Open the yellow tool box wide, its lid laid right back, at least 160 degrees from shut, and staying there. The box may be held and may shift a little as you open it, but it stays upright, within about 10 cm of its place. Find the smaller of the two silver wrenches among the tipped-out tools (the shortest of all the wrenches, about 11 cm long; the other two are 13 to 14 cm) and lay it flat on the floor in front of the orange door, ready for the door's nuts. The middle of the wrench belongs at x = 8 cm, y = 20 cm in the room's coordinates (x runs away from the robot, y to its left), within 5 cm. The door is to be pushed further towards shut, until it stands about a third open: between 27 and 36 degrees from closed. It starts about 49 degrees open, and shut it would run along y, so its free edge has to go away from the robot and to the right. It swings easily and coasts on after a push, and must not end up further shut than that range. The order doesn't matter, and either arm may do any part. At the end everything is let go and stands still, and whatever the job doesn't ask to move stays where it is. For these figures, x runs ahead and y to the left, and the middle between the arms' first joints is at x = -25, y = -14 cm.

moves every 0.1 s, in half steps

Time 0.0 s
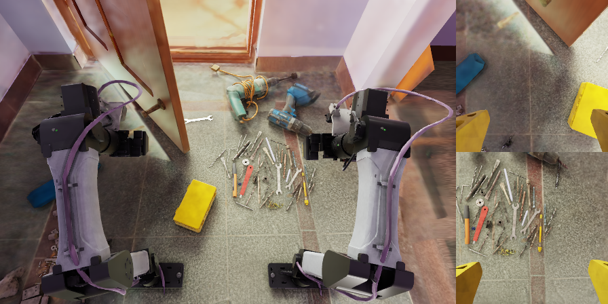C558 R572647341499590544600500501094 L435644343499587549600500502095

L508496521509506498489
L515492541519512496489
L530488575534522492473
L542480601549532489478
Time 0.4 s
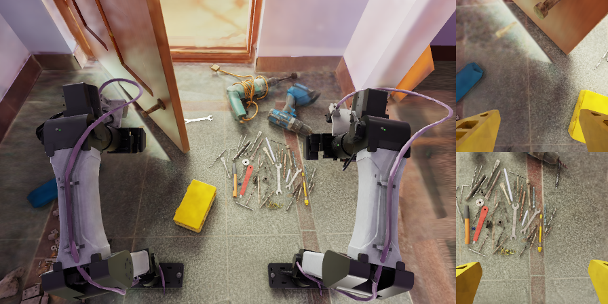C558 R572647341499590544600500501094 L436645349502583555600498498068

L554468624562540486465
L561454639571546485476
L565444646577548486465
L566438650579550486477
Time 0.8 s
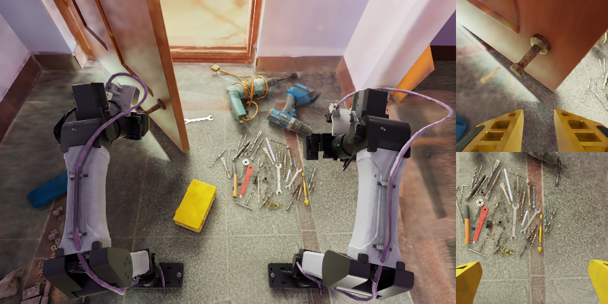C558 R572647341499590544600500501094 L443644367519565574598494479022

L563444635572546487478
L558444619566542488489
L554446587551532492490
L551450562539522496500
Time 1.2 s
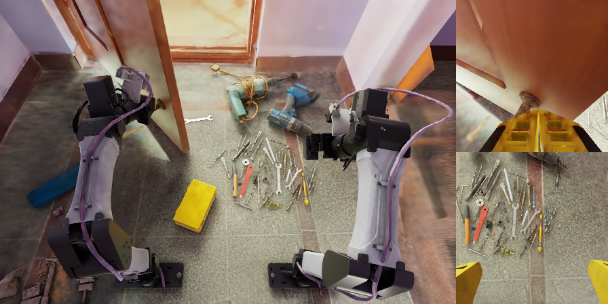C558 R572647341499590544600500501094 L450641384535544583593497463000

L545460541526514498500
L538470531516510498500
L531480529510506497500
L530480530508502497500
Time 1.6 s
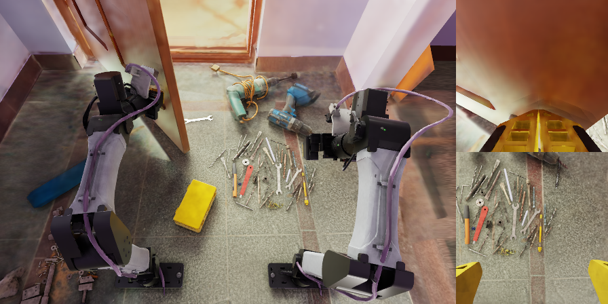C558 R572647341500590544600500501094 L455640389539539583591499458000

L531476532508500497500
L536474535509502498500
L540474540510502497500
L540474540510502497500
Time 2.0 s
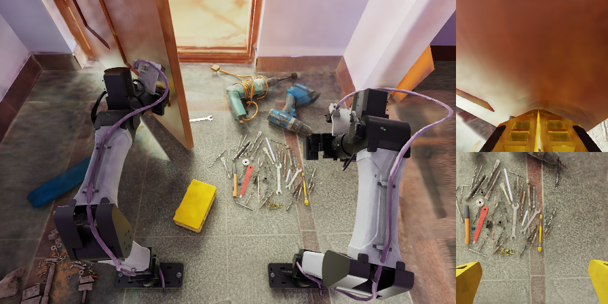C558 R572647341500590544600500501094 L460640393539539583591498458000

L537474537509502498500
L535474537509500498500
L530474537509498498500
L527478537509498498500
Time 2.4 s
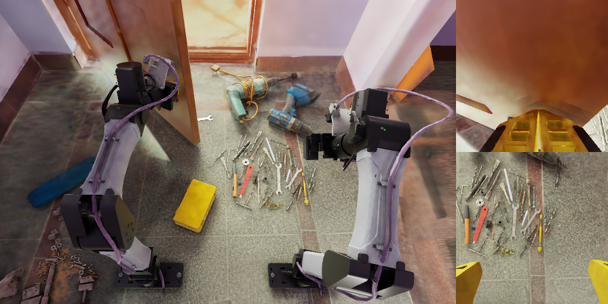C558 R572647341500590544600500501094 L466640397540538583590499457000

L527478540506498498500
L526478538506498498500
L529478539506498498500
L529482536506498498500
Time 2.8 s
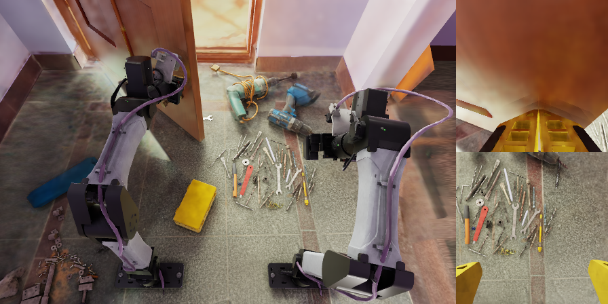C558 R572647341500590544600500501094 L470639403540538583590499457000

L529484536
L530486537
L529486539
L529486539
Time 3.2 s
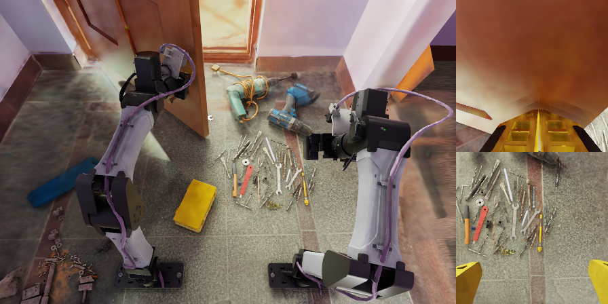C558 R572647341500590544600500501094 L474639407540538584590500457000

L529486539
L530486537
L529488536
L529490536
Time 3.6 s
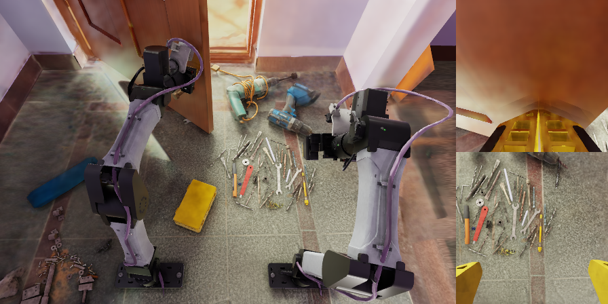C558 R572647341500590544600500501094 L478638413540536584590500457000

L529492536
L528494534
L527496533
L525498531
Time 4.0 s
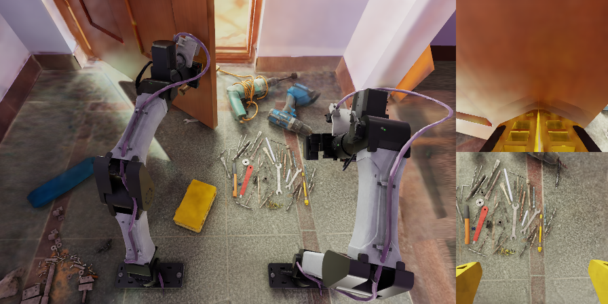C558 R572647341500590544600500501094 L482638418540535585590501457000

L518498521
L510500513
L505500506
L504498505
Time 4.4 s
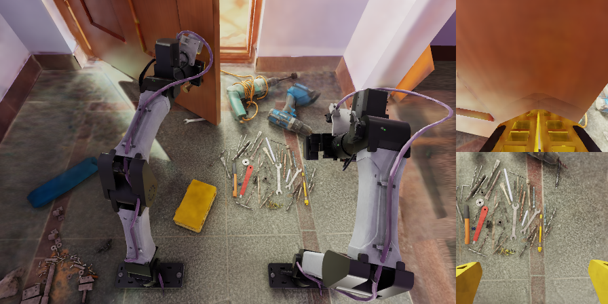C558 R572647341500590544600500501094 L483638420540536584590500457000

L504498505
L505498504
L505500504
L504500502
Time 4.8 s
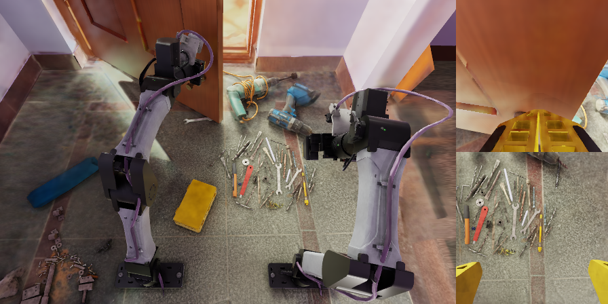C558 R572647341500590544600500501094 L484638420540536585591500458000

hold
hold
hold
hold
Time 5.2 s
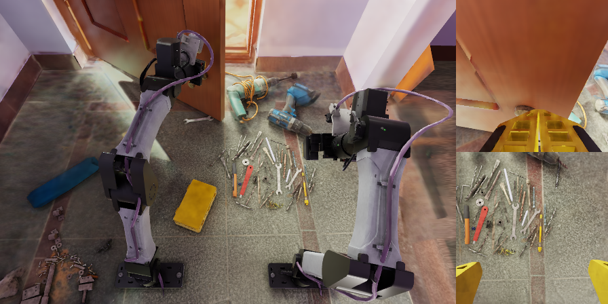C558 R572647341500590544600500501094 L484638420540536585591500458000

L491504474492498499514
L482510449482496496507
L467520402467494492507
L452514361457492489500
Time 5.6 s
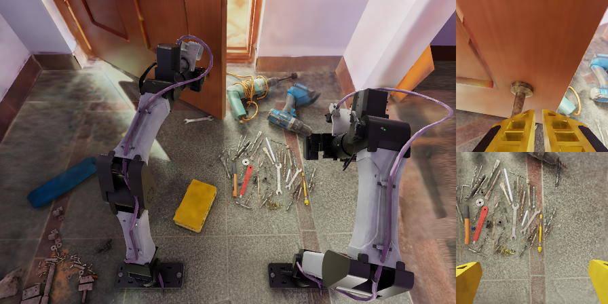C558 R572647341500590544600500501094 L483644414539546580591493460008

L445508332452494486509
L437514320447494482506
L441554322439502478510
L450594328431510474507
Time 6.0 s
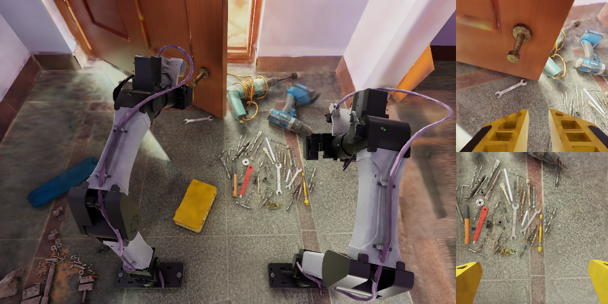C558 R572647341500590544600500501094 L473646389540561569592478467020

L465630342428520466510
L477642351429528461507
L489642357435536456509
L495630362442542451506
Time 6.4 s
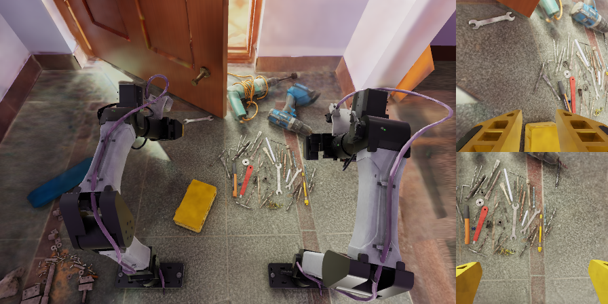C558 R572647341500590544600500501094 L465670369555574540584452474032

L499628367445544449509
L498634370444544447506
L507630375446542448507
L513614383450540450500
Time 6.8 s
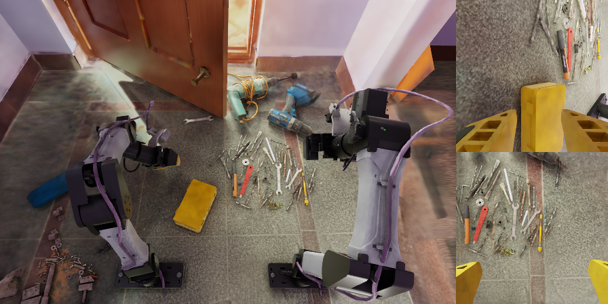C558 R572647341500590544600500501094 L462695353573568505567429479042

L529588411464536457500
L540568436473530463500
L541542455480522470500
L538526464483516473500
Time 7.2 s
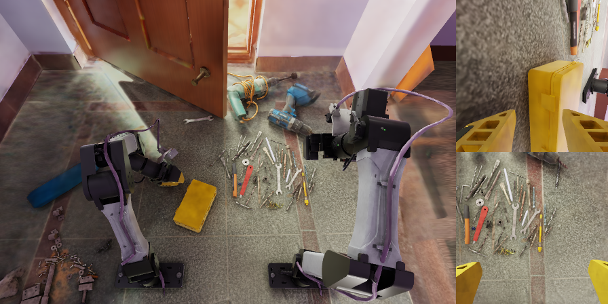C558 R572647341500590544600500501094 L465710346580558484555419481043

L530502473489510478500
L520486480491504482500
L515476484492498486500
L514474485490498487500
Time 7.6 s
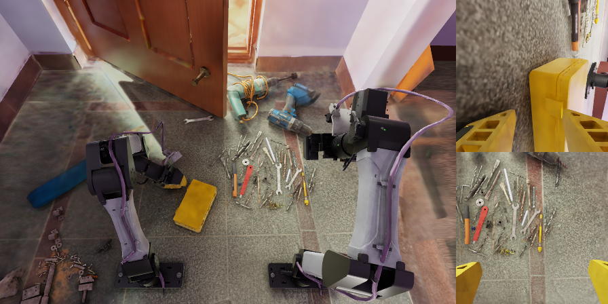C558 R572647341500590544600500501094 L467712345581555481552417479043

L514476482490496487500
L514476482490496487500
L511480482489498488500
L509484481491498492500
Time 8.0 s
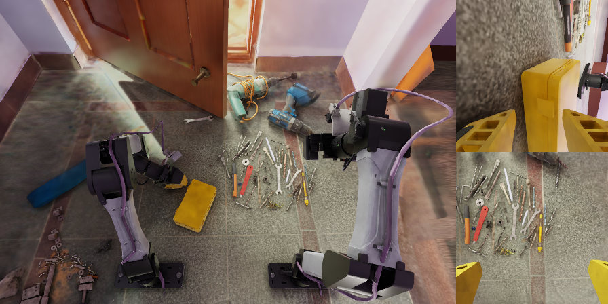C558 R572647341500590544600500501094 L468710344583552481548415481043

L505490486492500496500
L503496490
hold
hold
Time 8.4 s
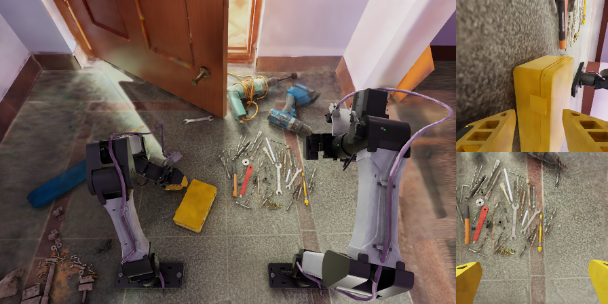C558 R572647341500590544600500501094 L468709343584549479547413483043

hold
hold
L510504497
L524506495501504502500
L530508493
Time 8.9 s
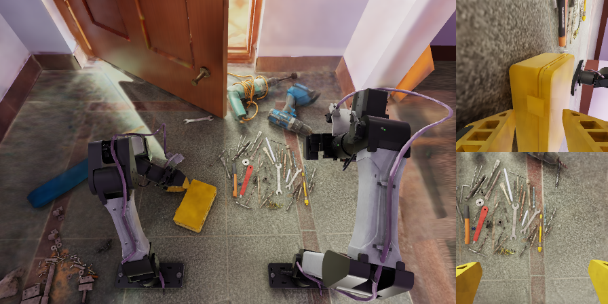C558 R572647341500590544600500501094 L471710341584549476546413484043

L530504500
L521500505508496501500
L517496510508494501500
L512494513508494501500
